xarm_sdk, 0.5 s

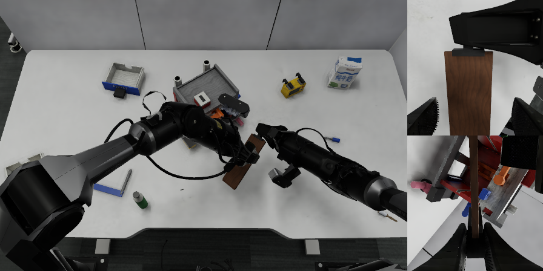R 323 -119 161, 66 62 -42, -4 59 81, 14. L 268 -70 165, 6 -59 -80, -67 -62 41, 63. Camera -14 16 840, 43 1 -90, 2 -100 0
right.set_servo_cartesian([323.0, -119.1, 160.5, 117.4, 24.3, 145.5])
right.set_gripper_position(117)
left.set_servo_cartesian([268.4, -69.9, 165.1, 153.2, -25.6, -35.0])
left.set_gripper_position(539)

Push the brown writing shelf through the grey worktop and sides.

right.set_servo_cartesian([372.6, -119.7, 189.3, 110.2, 22.6, 139.8])
right.set_gripper_position(0)
left.set_servo_cartesian([284.0, -41.5, 239.5, 154.4, -34.6, -32.5])
left.set_gripper_position(423)
